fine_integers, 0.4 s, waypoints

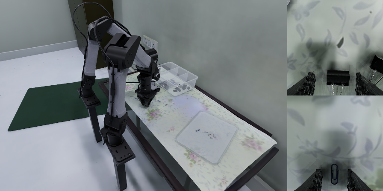R 252 -43 13, 0 -1 -100, 34 -94 1, 29. L 357 101 24, 16 -21 -96, -81 -58 -1, 45. Camera -153 -679 631, 42 69 -59, 85 -52 0
25192,-4320,1339,30878,5446,51,2864,35718,10119,2400,26720,-13758,3620,4486

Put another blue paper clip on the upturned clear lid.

25188,-4322,1313,30875,5446,41,2950,35182,9986,1425,26732,-13653,3278,4532
